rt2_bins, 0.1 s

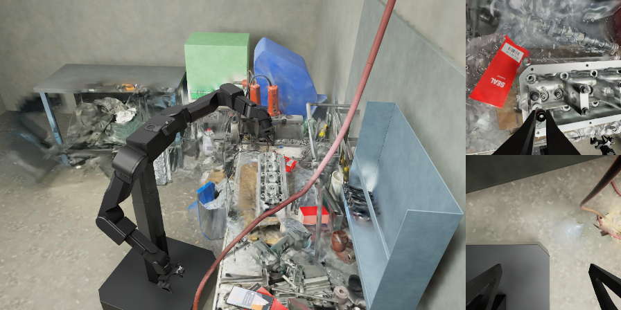R 313 -271 -328, 44 0 -90, 0 -100 0, 99. L 607 344 226, 42 -9 -90, 22 -96 20, 11. Base. Camera 981 -1189 1214, -30 77 -56, 93 36 0

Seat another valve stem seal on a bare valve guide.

0 128 128 128 128 128 128 2 130 113 129 128 128 123 238 128 128 128
